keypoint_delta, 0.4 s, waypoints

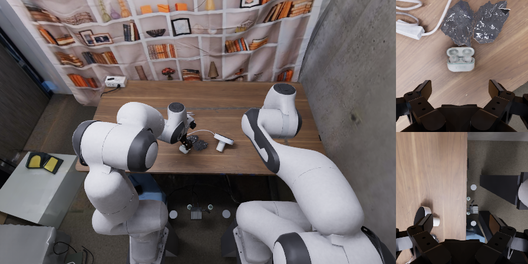R 277 814 481, 0 100 -1, -3 -1 -100, 85. L -94 1029 589, 0 100 1, 78 1 -63, 85. Camera 1128, 0 84 55, 100 0 0

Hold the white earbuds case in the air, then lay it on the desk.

L503522510504500499501502495
